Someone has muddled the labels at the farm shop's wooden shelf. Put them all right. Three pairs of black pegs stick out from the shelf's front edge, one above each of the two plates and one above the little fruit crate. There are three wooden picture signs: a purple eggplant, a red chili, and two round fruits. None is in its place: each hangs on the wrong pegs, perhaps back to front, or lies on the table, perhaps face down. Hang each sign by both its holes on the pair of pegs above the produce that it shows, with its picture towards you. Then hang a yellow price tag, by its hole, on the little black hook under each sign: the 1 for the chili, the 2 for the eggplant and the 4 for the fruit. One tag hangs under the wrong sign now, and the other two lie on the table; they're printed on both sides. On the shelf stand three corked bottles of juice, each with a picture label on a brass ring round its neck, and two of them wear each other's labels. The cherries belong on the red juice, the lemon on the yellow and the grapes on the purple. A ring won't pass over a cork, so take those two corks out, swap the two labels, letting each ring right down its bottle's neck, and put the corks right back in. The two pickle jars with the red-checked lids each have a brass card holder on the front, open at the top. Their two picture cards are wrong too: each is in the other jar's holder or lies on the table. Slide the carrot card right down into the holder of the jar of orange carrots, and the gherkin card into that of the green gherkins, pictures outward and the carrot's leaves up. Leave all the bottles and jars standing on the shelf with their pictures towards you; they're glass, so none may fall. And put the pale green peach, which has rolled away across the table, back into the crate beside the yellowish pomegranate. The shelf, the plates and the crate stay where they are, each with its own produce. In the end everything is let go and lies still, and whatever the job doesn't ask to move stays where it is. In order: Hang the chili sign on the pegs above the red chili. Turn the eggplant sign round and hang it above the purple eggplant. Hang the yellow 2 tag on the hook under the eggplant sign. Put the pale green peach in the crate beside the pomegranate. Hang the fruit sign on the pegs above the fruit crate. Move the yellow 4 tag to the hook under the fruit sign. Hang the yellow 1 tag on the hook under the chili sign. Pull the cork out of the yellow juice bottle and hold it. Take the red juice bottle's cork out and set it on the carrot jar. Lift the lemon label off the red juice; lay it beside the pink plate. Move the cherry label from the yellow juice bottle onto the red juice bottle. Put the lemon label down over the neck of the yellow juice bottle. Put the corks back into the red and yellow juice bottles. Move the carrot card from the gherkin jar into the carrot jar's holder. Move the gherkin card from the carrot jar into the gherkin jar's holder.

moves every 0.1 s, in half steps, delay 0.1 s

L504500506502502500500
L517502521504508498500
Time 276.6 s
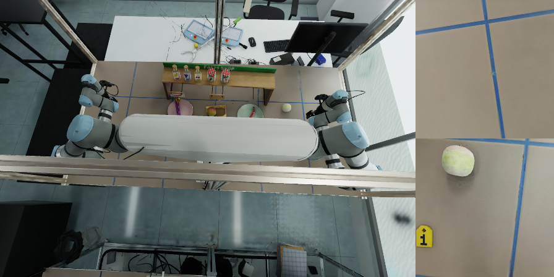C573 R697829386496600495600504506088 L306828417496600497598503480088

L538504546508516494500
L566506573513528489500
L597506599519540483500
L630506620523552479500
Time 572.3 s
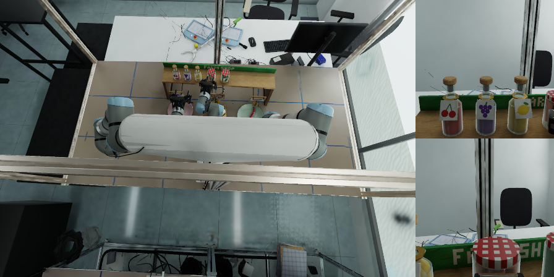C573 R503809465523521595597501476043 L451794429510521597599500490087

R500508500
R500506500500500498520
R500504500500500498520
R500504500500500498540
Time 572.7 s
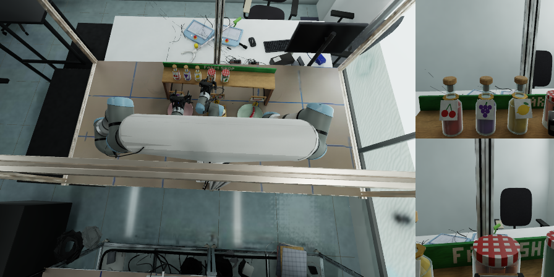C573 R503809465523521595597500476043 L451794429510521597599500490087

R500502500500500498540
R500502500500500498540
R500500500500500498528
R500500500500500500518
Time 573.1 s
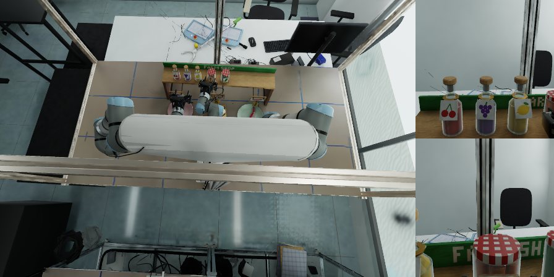C573 R503810465523521595597500476083 L451794429510521597599500490087

R500500500500500500505
R500500500500500500505
hold
hold
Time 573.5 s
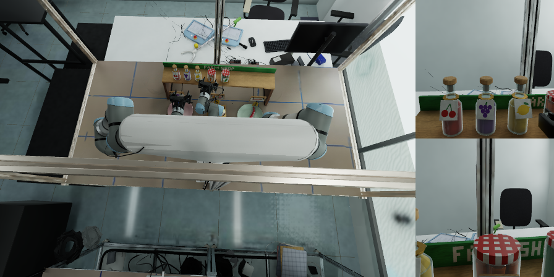C573 R503810465523521595597499476088 L451794429510521597599500490087

hold
R502502494
R507506476500494500500
R517512447498490500500
R532518412498482500500
R548518377498476498500
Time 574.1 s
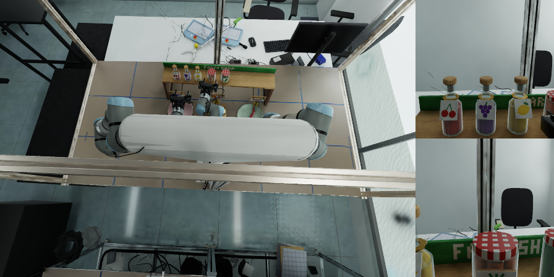C573 R504811461521521595598499479088 L451794429510521597599500490087

R566512347500472498500
R587498321500468498500
R608478302500466498500
R630452293500464500500
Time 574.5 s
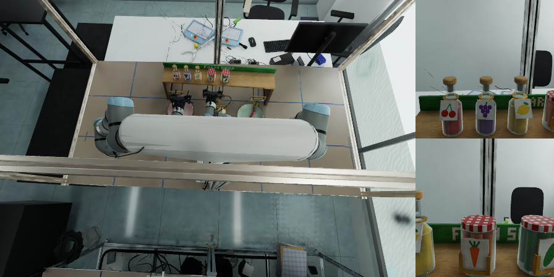C573 R512812442509522597600498491088 L451794429510521597599500490087

R648424294500464500500
R620432346500474500500
R629412355502474502500
R636394367502476502500
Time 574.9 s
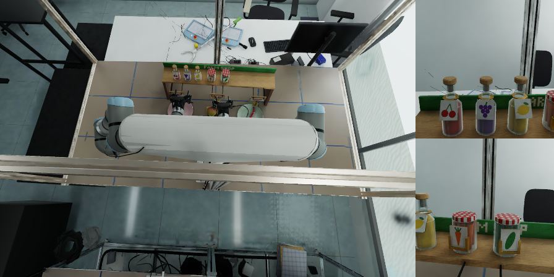C573 R527805419496522598600498504088 L451794429510521597599500490087

R648374373500476502500
R654358382500478502500
R649354400500480502500
R632360421500484502500
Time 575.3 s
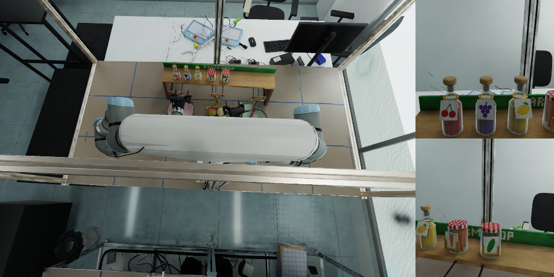C573 R544790404486521597599498514088 L451794429510521597599500490087

R609378445500488502500
R580408464500492502500
R553438479
R531464488
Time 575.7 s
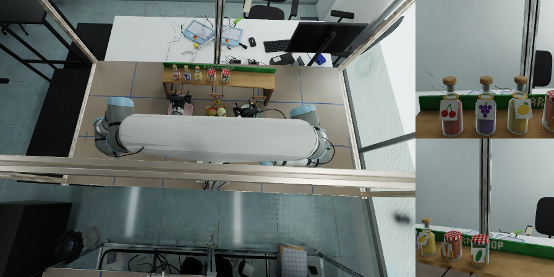C573 R557777398482521596598499519088 L451794429510521597599500490087

R518480495
R510490498
R506494500
R504496500
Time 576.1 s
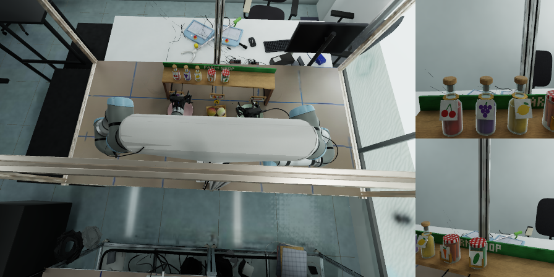C573 R559775397481521596598499520088 L451794429510521597599500490087

hold
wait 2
L476502503
L420504506
L366502509
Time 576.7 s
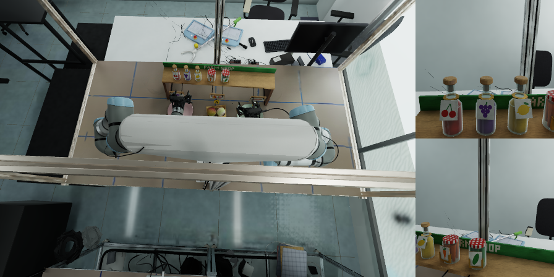C573 R559774397481521596598499520088 L450794429510521597599500490087

L352498507
L380496506
L420496502
L456496500
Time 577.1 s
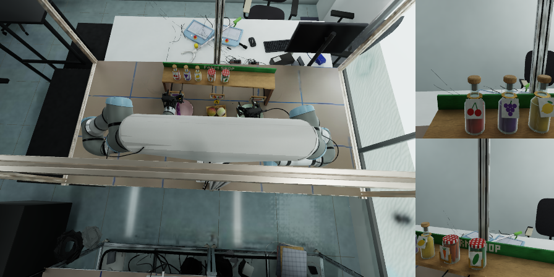C573 R559774397481521596598499520088 L434794430510521597599500490087

L480498499
L490498500
L496498500
hold
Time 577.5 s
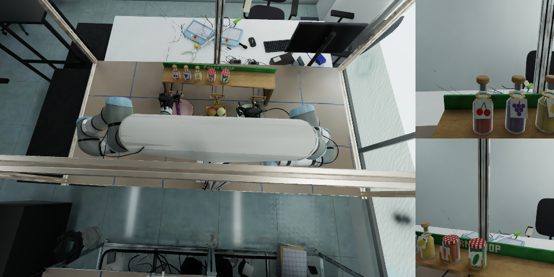C573 R559774397481521596598499520088 L431794430510521597599500490087

hold
hold
hold
hold
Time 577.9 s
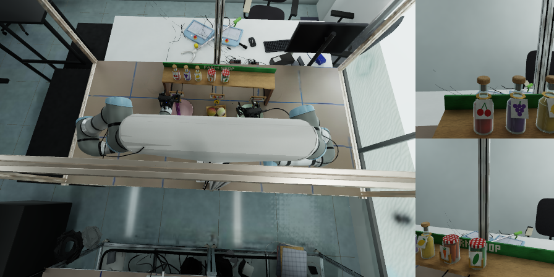C573 R559774397481521596598499520088 L431794430510521597599500490087

hold
hold
hold
hold
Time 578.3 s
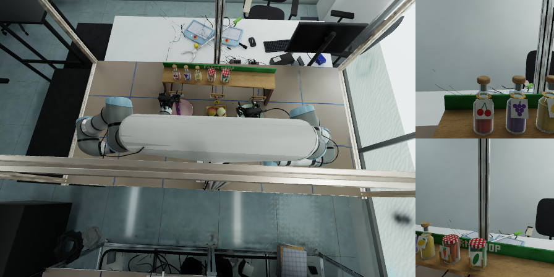C573 R559774397481521596598499520088 L431794430510521597599500490087

hold
hold
hold
hold
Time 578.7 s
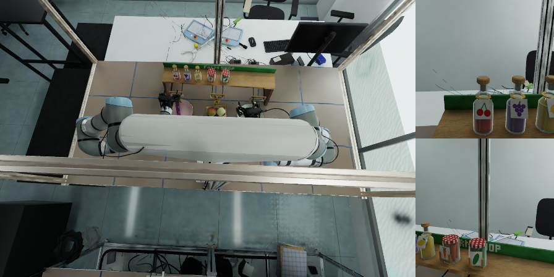C573 R559774397481521596598499520088 L431794430510521597599500490087

done
